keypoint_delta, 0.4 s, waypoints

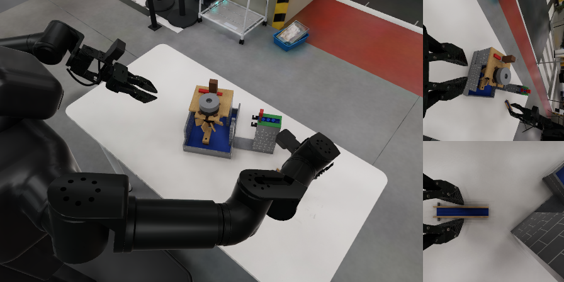R 267 962 472, -10 99 13, 78 -1 63, 34. L -207 774 725, 76 65 5, 6 0 -100, 26. Camera 976, -1 83 56, 100 1 0

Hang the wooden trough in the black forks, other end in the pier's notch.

R498499502526500521474501479 L500500500500500496500500505
